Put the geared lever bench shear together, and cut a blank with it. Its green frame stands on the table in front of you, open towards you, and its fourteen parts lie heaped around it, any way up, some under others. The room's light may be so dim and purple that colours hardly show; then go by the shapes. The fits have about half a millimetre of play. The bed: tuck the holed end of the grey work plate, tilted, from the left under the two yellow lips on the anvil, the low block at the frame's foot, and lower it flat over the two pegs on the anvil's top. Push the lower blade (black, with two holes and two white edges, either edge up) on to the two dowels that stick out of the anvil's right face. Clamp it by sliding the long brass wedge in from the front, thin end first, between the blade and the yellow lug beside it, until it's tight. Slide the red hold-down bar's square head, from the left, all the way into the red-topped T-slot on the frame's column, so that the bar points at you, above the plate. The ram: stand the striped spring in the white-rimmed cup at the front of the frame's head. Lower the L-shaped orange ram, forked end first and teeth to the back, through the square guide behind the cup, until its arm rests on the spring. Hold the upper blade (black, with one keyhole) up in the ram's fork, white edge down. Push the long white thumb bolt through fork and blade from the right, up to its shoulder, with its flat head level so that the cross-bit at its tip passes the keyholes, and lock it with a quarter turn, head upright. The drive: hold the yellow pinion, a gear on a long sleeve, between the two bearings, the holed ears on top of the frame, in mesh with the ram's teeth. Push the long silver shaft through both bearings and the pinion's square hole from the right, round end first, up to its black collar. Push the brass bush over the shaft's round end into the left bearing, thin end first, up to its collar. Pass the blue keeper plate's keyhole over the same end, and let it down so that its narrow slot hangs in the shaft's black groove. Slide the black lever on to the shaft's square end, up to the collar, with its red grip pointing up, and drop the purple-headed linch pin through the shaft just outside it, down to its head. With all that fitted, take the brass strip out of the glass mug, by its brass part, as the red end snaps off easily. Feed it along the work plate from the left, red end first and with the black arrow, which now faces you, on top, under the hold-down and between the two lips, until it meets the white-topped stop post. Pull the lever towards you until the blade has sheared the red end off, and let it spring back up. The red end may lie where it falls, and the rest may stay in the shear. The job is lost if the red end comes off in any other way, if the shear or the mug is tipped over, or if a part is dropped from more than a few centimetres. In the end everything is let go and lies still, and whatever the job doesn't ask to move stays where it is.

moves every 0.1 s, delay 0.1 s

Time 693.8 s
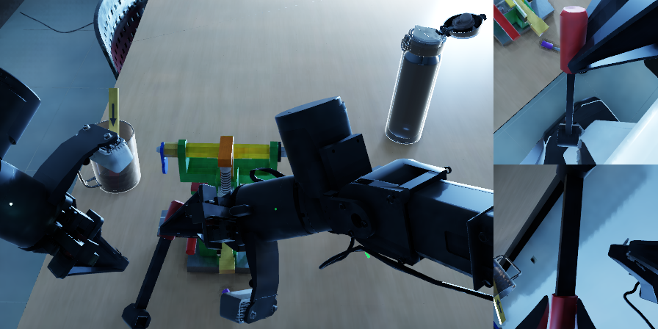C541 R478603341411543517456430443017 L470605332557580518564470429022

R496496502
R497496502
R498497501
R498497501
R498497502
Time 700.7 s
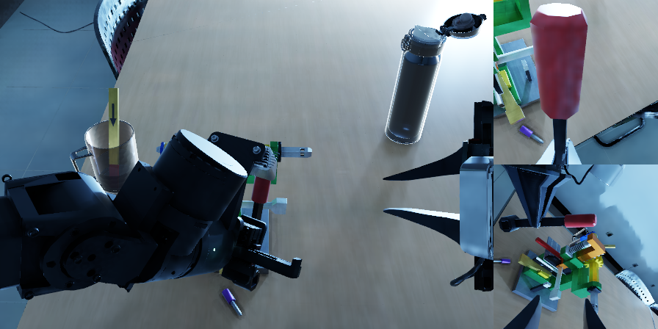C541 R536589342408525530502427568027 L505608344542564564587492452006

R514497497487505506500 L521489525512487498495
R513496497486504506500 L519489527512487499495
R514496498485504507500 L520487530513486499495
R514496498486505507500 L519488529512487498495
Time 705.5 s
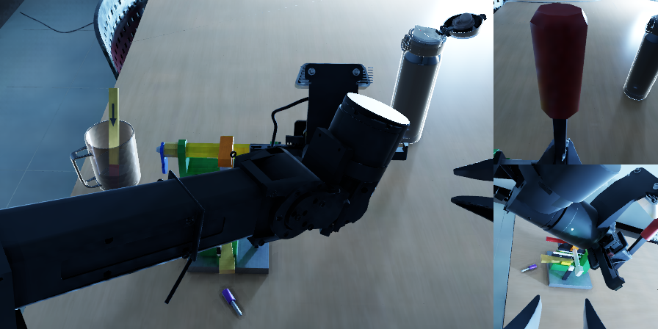C541 R551586341410524536526463589027 L525599381506529596600500494006

L495500502
L495500502
L495500502
L496500502
L496500502
L496500502
L501500502
L505500502501499501495
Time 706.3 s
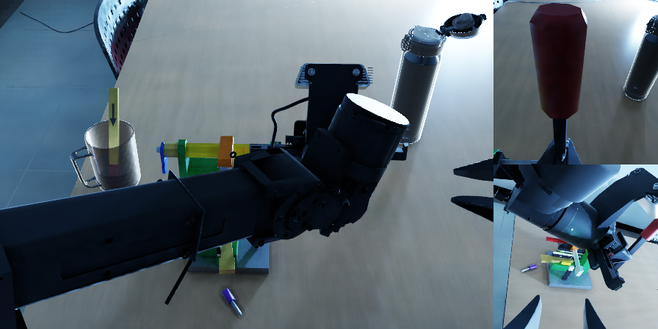C541 R551586341410524536526463589027 L525598381506529596600500494006

L506500501
L506502499
L507502498
L510501497501502498495
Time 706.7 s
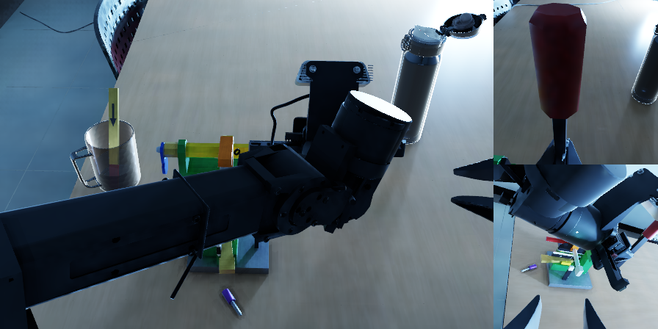C541 R551586341410524536526463589027 L523598383500528596600504499006

L513500496500504496495
L512500496500505496495
L511500496500505495495
L509500496500505496495
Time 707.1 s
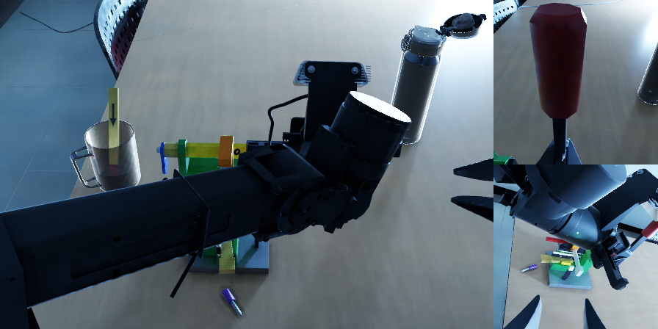C541 R551586341410524536526463589027 L523599383499527596600505500006

L507500496500505496495
L507500496500505496495
L510500497500505496495
L512500497500505496495
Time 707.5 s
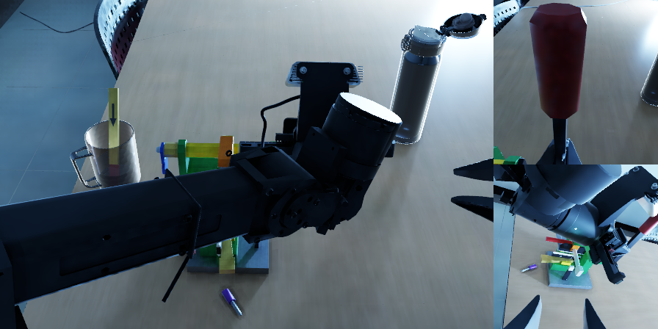C541 R551586341410524536526463589027 L521598383499527596600504500006

L513500497499505496495
L513500497499505496495
L513500497500505496495
L513500496500505496495
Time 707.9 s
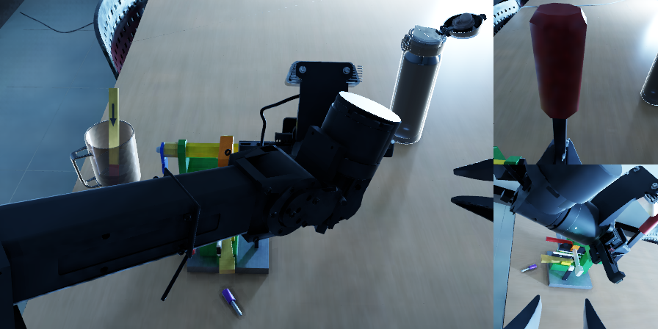C541 R551586341410524536526463589027 L521598383499527596600505500006

L513500496500505496495
L512500497500505496495
L511500497500504497495
L509500498500504497495
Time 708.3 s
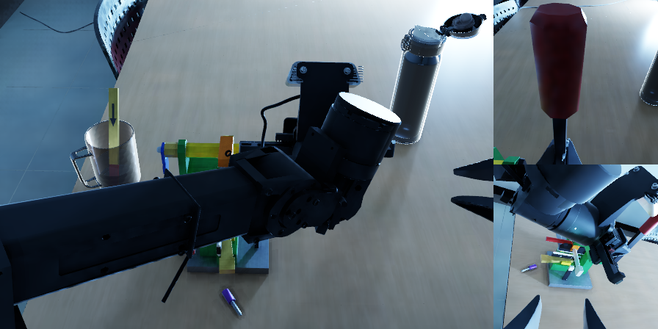C541 R551586341410524536526463589027 L522598383502527596600503497006

L506500498
L504500498
L502501498
L501501498
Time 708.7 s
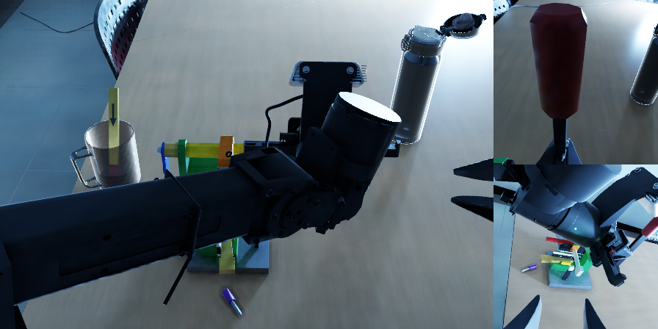C541 R551586341410524536526463589027 L523598383504527596600501496006

hold
hold
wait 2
L497500499
L494500500
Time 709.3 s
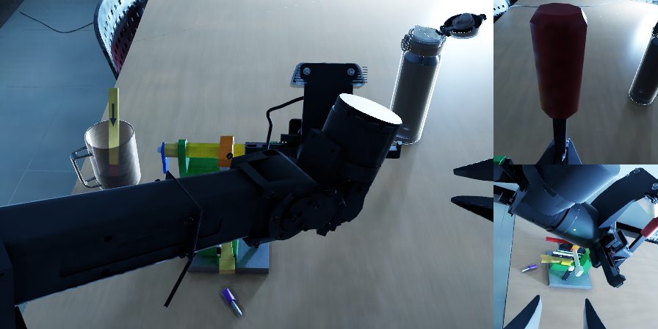C541 R551586341410524536526463589027 L523599382504527596600501495006

L491500500
L492500500
L492500500
L491500500500499502495
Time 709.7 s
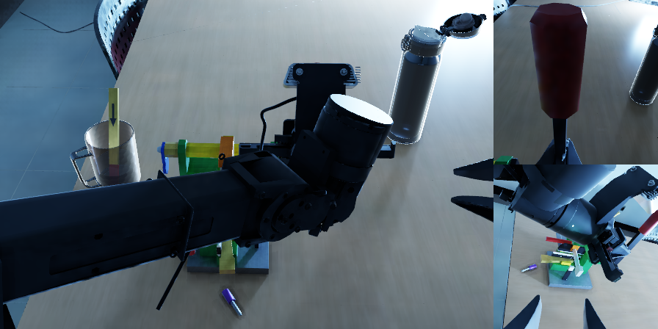C541 R551586341410524536526463589027 L522598382505526596600499495006

L489500500500498503495
L491500500
L491500500
L489500500
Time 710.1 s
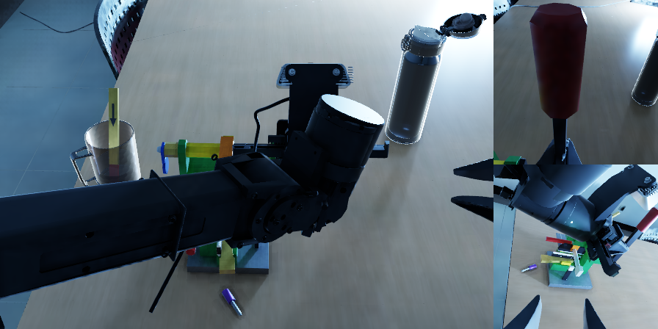C541 R551586341410524536526463589027 L520598382504526596600499496006

L488500500
L491500500
L492500500
L491500500
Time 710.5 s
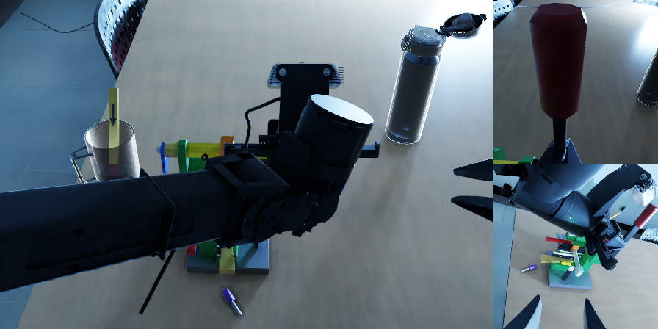C541 R551586341410524536526463589027 L517598383504526596600500496006

L489500500
L492500500
L495500500
L497500500
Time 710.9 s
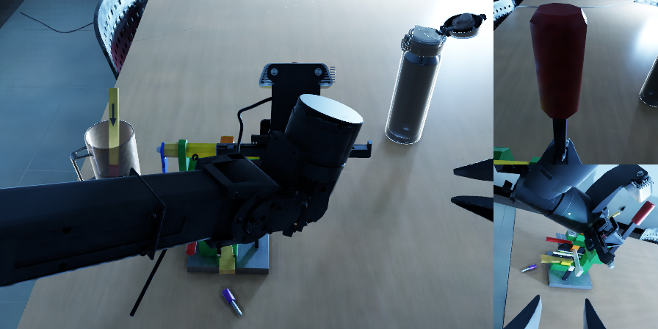C541 R551586341410524536526463589027 L515598383504526596600500496006

L497500500
L497500500
L497500500
L497500500
L497500500
L498500500500500501495
L500500500
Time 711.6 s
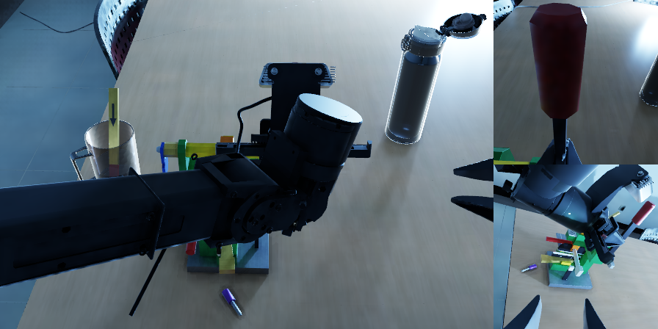C541 R551586341410524536526463589027 L515598383504526596600500496006

hold
hold
L500500500500500500514
L500500500500500500509
L500500500500500499506
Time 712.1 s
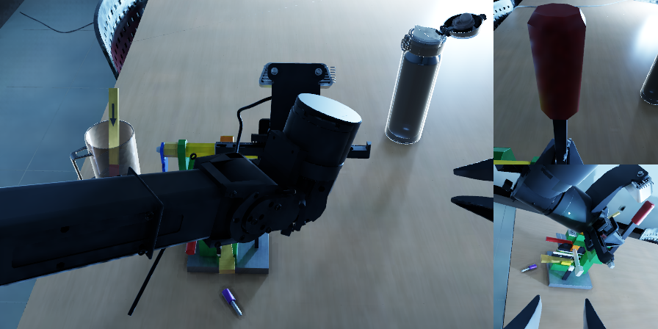C541 R551586341410524536526463589027 L515599383503527596600502496015

L503499500
L503499500
L503499500
L502497493
L502495485
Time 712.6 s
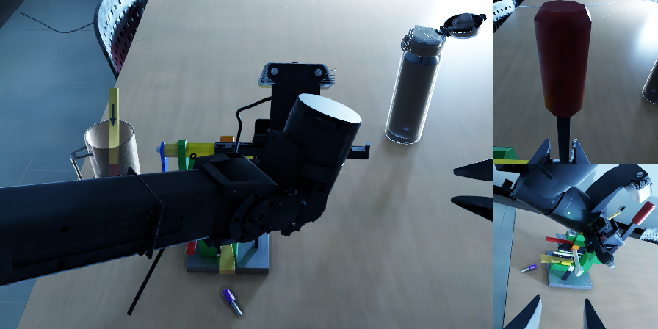C541 R551586341410524536526463589027 L515598382504527596600502495015

L501494476
L498495473499499499500
L493506471495497496500
L488518470490495494500
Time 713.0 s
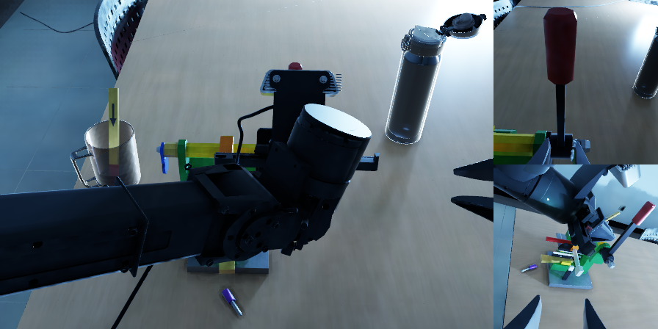C541 R551586341410524536526463589027 L515596372505528596600499495015

L489521476490495495500
L487523477489495494500
L485525474487494492500
L489521479489496493500
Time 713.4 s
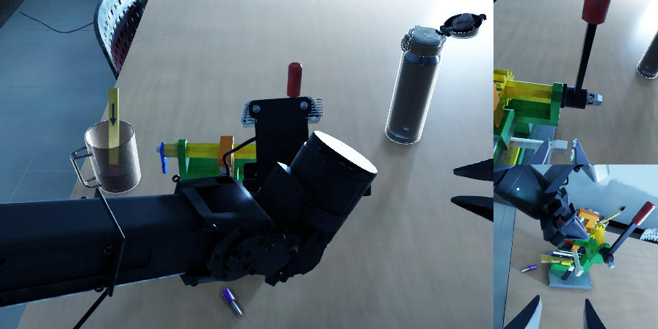C541 R551586341410524536526463589027 L511602364503539592600491500015

L489523478488496492505
L486527476486495490505
L489520483489496494500
L490522485488495493500
